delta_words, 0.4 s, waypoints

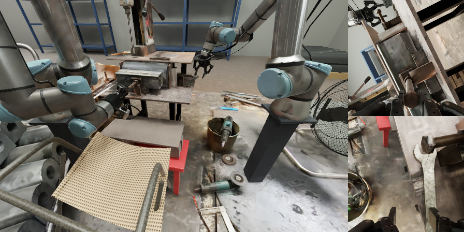R 182 316 981, -24 97 -3, -87 -20 46, 54. L -244 290 656, 20 0 98, -44 89 9, 26. Camera 368, 0 56 83, 100 0 0

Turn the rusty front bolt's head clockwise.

R left 2 down 7 away 9 ccw 2 tipleft 1 close 1 L left 1 up 1 away 1 tipaway 11 tipleft 51 open 1
